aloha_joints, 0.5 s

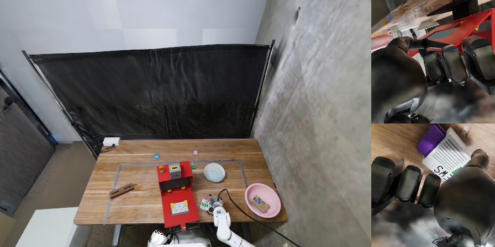R joints -73 -54 -28 -141 -66 -56 43, 383 -217 35, 6 20 -98, -92 40 2, 85, tips -8 -110 247, -8 -211 247, 13 -140 144, 30 -147 140, 45 -146 122. L joints 110 22 6 -110 92 -20 55, 223 47 73, 53 -66 -53, 72 3 69, 13, tips -36 147 235, -37 168 234, -17 145 148, 0 151 137, 18 158 128. Camera -85 -9 1340, 71 -4 -71, -5 -100 1
[1.917, 0.378, 0.111, -1.924, 1.599, -0.353, 0.962, 0.13, -0.036, 0.147, 0.235, -0.037, 0.168, 0.234, -0.017, 0.145, 0.148, 0.000, 0.151, 0.137, 0.018, 0.158, 0.128, -1.269, -0.936, -0.493, -2.453, -1.150, -0.971, 0.743, 0.90, -0.008, -0.110, 0.247, -0.008, -0.211, 0.247, 0.013, -0.140, 0.144, 0.030, -0.147, 0.140, 0.045, -0.146, 0.122]

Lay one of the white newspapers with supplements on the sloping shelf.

[1.915, 0.374, 0.110, -1.923, 1.598, -0.348, 0.963, 0.00, -0.036, 0.147, 0.235, -0.037, 0.168, 0.234, -0.017, 0.145, 0.148, 0.000, 0.151, 0.137, 0.018, 0.158, 0.128, -1.278, -0.927, -0.498, -2.438, -1.141, -0.962, 0.720, 0.92, -0.008, -0.110, 0.247, -0.008, -0.211, 0.247, 0.013, -0.140, 0.144, 0.030, -0.147, 0.140, 0.045, -0.146, 0.122]
